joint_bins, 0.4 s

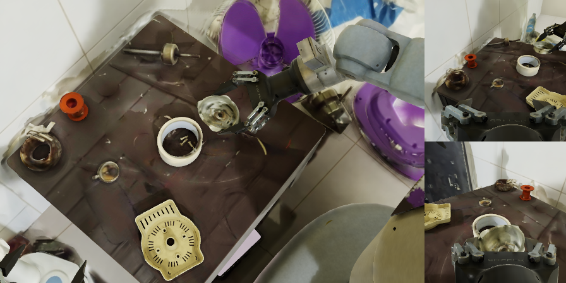R joints -66 66 18 92 1 -10 -44, 442 -65 75, 48 73 -50, 84 -54 1, 80. L joints 69 -31 -25 -85 -30 1 57, 431 315 154, 42 -71 -57, -86 -51 0, 103. Camera 166 228 951, 26 -26 -93, -71 -70 0

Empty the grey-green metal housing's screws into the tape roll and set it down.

168 131 106 97 117 144 107 154 128 128 128 128 128 128 128 255
